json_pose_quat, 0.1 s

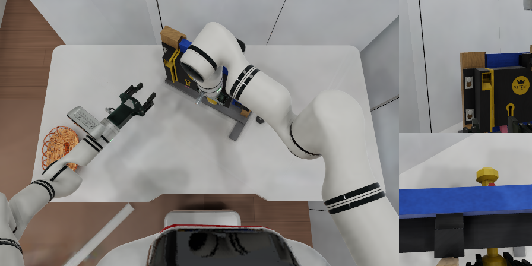R 434 -33 187, 18 -11 -98, -51 -86 0, 34. L 462 172 168, 77 -63 -12, -63 -78 2, 46. Camera 147 19 872, 25 -1 -97, -2 -100 1
{"right": {"position": [0.434, -0.033, 0.187], "rotation": [0.030, 0.958, -0.265, 0.101], "gripper": 0.034}, "left": {"position": [0.462, 0.172, 0.168], "rotation": [0.228, 0.706, -0.245, 0.624], "gripper": 0.046}}

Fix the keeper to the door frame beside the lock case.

{"right": {"gripper": 0.000}}
